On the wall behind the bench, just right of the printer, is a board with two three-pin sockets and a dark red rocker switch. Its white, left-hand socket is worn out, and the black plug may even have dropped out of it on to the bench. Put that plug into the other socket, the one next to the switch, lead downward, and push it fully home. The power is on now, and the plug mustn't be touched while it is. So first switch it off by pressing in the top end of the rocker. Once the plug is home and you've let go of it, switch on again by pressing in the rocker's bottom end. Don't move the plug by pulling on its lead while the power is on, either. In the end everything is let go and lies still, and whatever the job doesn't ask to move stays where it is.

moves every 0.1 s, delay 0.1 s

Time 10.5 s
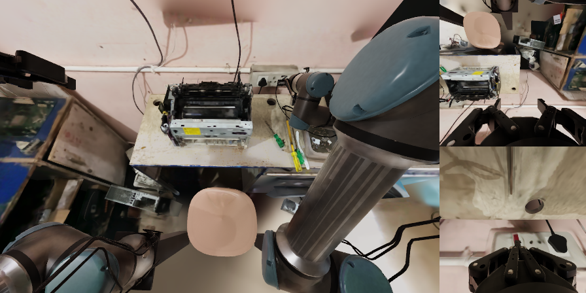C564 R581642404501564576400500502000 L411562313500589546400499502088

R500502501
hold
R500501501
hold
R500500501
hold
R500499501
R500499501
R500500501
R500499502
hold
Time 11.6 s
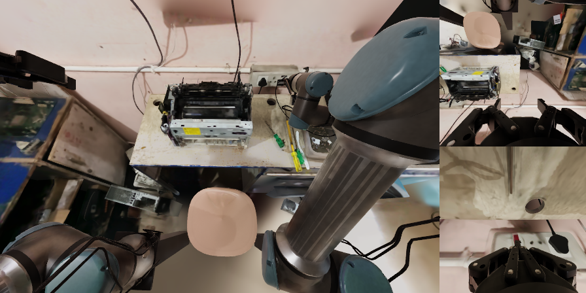C564 R581642405502565576400500502000 L411562313500589546400499502088

hold
hold
R500501501
hold
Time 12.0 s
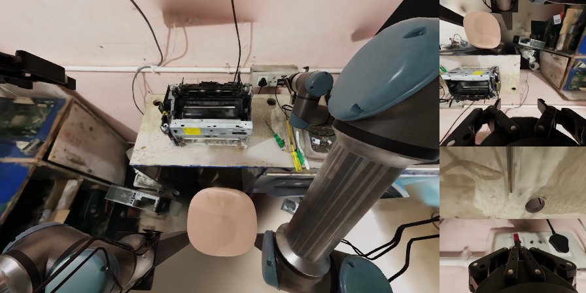C564 R581642405502565576400500502000 L411562313500589546400499502088

R500501501
R500500500
hold
R500499499
R500499498
R500499497
R500498496
R500498497
R500485483
R500473470
R500474471
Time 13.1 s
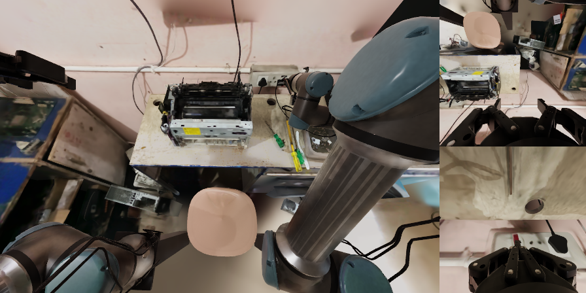C564 R581641404502565576400500503000 L411562313500589546400499502088

R500479477
R500487486
R500492492
R500496496
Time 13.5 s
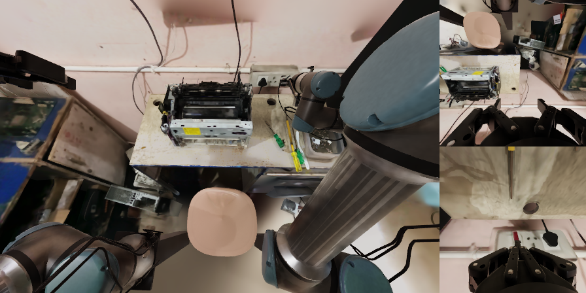C564 R581636398502565576400500503000 L411562313500589546400499502088

R500497498
R500498499
hold
hold
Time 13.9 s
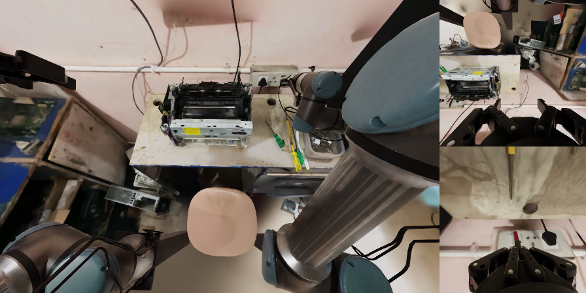C564 R581635397502565576400500502000 L411562313500589546400499502088

hold
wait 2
R494503500500500500540
R489505500500500500540
R483507501500500500540
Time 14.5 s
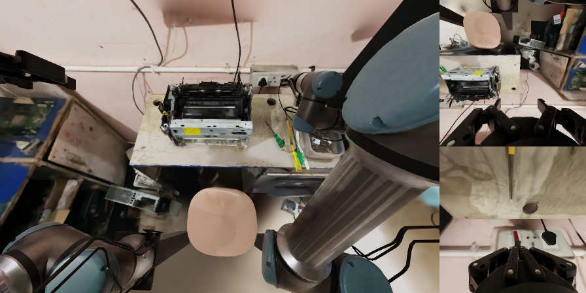C564 R580635397502565576400500502000 L411562313500589546400499502088

R480508500500500500540
R478509500500500500540
R477509500500500500537
R476509500500500500523
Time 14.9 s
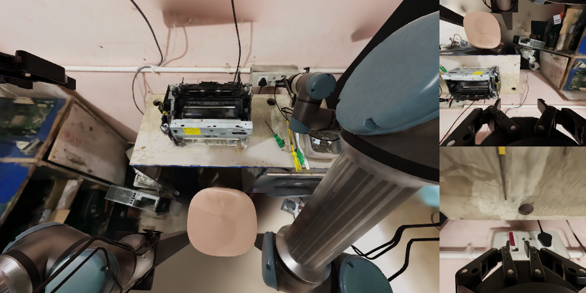C564 R576637397501565576400500502039 L411562313500589546400499502088

R479509500500500500522
R479509500500500500515
R479508500
R478508500
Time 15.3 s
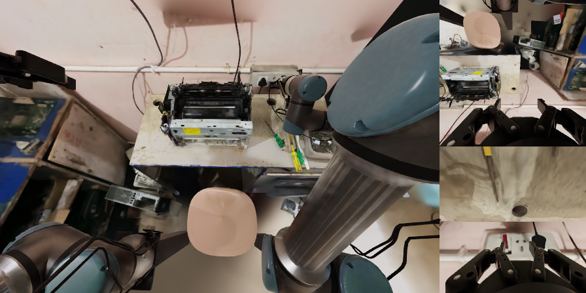C564 R571639397501565576400500502062 L411562313500589546400499502088

R477508500
R476509500
R476509501
R476509501
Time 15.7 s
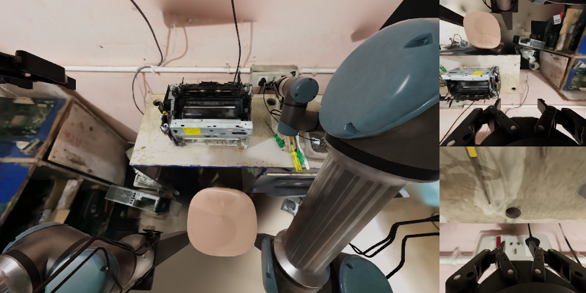C564 R565640397501565576400500502062 L411562313500589546400499502088

R479508501
R480508502
R481507504
R483507505
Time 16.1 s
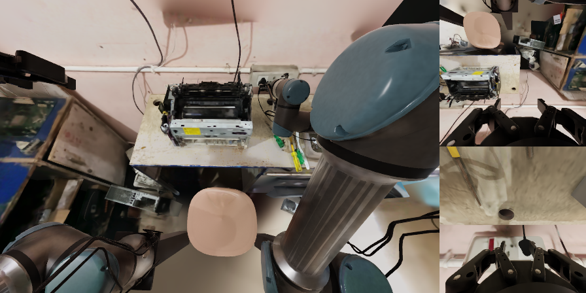C564 R560642397501565576400500502062 L411562313500589546400499502088

R484506506
R485506506
R486505506
R490504505
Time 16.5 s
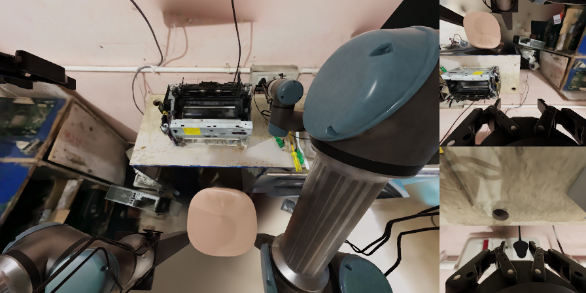C564 R556643399501565576400500502062 L411562313500589546400499502088

R493504506
R496504506
R497505507
R498505508
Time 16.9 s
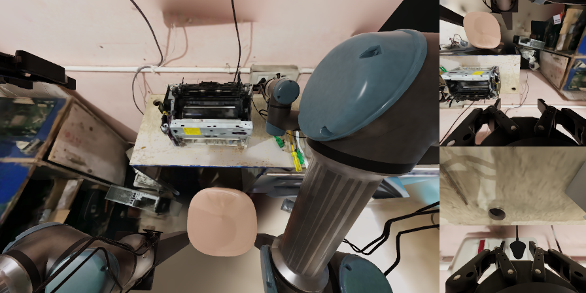C564 R554644400501564576400500502062 L411562313500589546400499502088

R499504508
R499504507
R499504507
R499504506
